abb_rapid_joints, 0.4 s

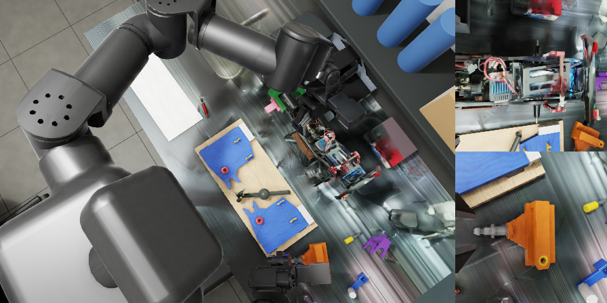R joints -88 -43 164 -144 -126 -65 -57, 222 -242 60, 30 -15 -94, -46 -89 0, 27. L joints -72 32 -78 -94 22 53 -56, 491 35 193, 0 -42 -91, -100 0 0, 107. Camera 157 -29 1026, 10 16 -98, 84 -55 0
T_ROB_R: MoveAbsJ [-88.3,-43.5,163.8,-143.8,-125.6,-65.4,-57.4], vmax, fine, tool0;
T_ROB_R: g_MoveTo 27.5;
T_ROB_L: MoveAbsJ [-72.3,32.2,-77.7,-94.0,22.5,52.7,-56.1], vmax, fine, tool0;
T_ROB_L: g_MoveTo 106.6;

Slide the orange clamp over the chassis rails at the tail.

T_ROB_R: MoveAbsJ [-83.0,-45.4,158.5,-136.5,-127.8,-60.2,-54.2], vmax, fine, tool0;
T_ROB_R: g_MoveTo 26.1;
T_ROB_L: MoveAbsJ [-69.6,28.7,-79.0,-89.8,21.1,50.9,-53.5], vmax, fine, tool0;
